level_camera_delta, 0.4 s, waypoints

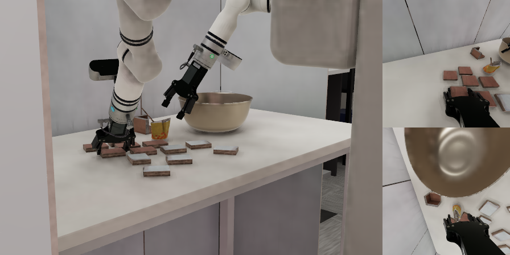R -45 237 1377, -53 85 -1, 60 37 -71, 62. L -188 305 1217, -26 72 65, 93 0 38, 61. Camera 326, 0 21 98, 100 0 0

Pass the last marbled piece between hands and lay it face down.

R492520496500500500501 L508467511488520515501
